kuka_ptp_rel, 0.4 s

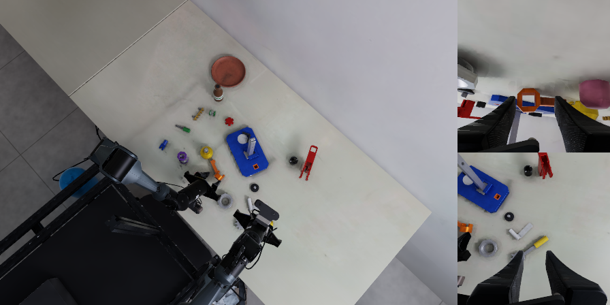R joints 7 59 -49 3 58 -6, 237 -265 221, 45 9 -89, 20 -98 0, 29. L joints -77 120 -60 65 47 39, 230 -23 30, 70 2 -71, -16 98 -13, 52. Camera 105 -255 1337, 18 20 -96, 73 -68 0

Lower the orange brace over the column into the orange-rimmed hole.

R: GRIP(28.5)
L: PTP_REL {A1 1.16, A2 1.42, A3 -0.34, A4 1.72, A5 -1.06, A6 -1.05}
L: GRIP(50.7)
